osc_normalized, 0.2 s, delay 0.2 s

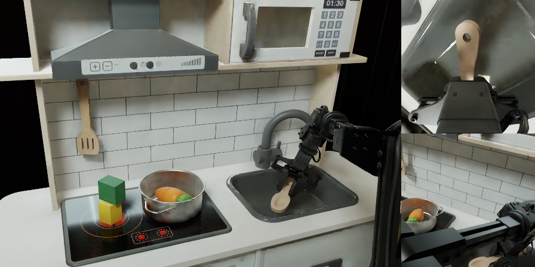R 350 -138 12, 14 27 -95, -72 -63 -29, 17. Camera -184 328 418, 83 -40 -39, -42 -90 4

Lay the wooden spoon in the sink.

[-0.005, -0.001, -0.075, 0.014, 0.018, -0.006, 1.00]
